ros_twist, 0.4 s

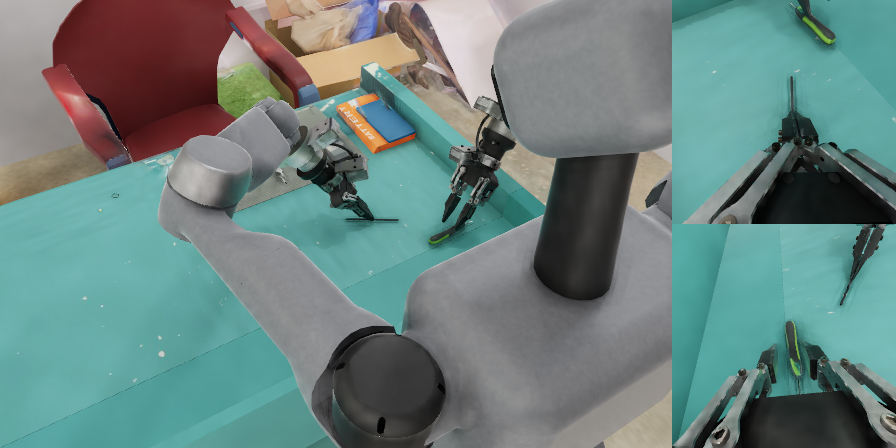R 393 -228 38, -19 63 -75, 98 5 -21, 35. L 505 -110 11, -33 -55 -77, -86 52 0, 2. Camera -210 388 877, 61 -35 -71, -50 -87 0

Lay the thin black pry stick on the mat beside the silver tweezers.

right_twist: {linear: {x: 0.000, y: 0.000, z: 0.000}, angular: {x: 0.00, y: 0.00, z: 0.00}}
right_gripper: {position: 0.034}
left_twist: {linear: {x: 0.000, y: 0.001, z: 0.059}, angular: {x: 0.00, y: 0.00, z: 0.00}}
left_gripper: {position: 0.000}
